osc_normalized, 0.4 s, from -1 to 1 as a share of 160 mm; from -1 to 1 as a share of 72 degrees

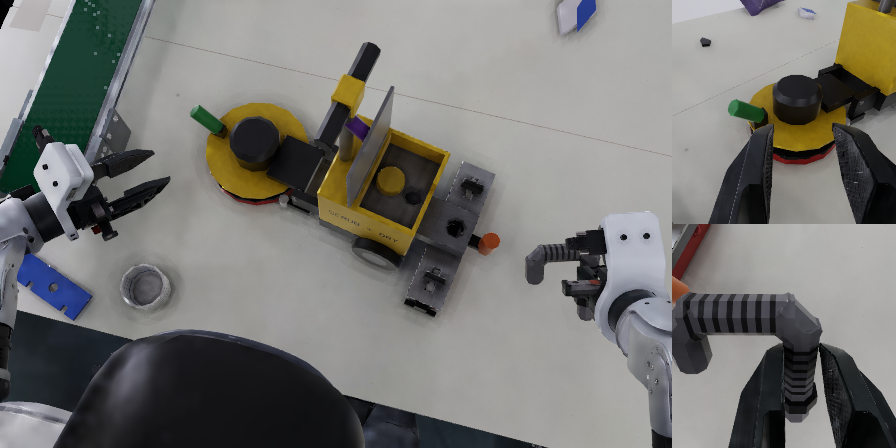R 282 -268 105, 53 9 -84, 28 -96 7, 18. L 277 215 127, 71 -65 -26, -67 -74 1, 32. Camera 83 -36 761, 27 7 -96, 24 -97 0

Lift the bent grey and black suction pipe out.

[-0.125, -0.369, -0.227, -0.111, 0.334, 0.189, 0.88, 0.000, 0.000, 0.000, 0.000, 0.000, 0.000, 0.20]
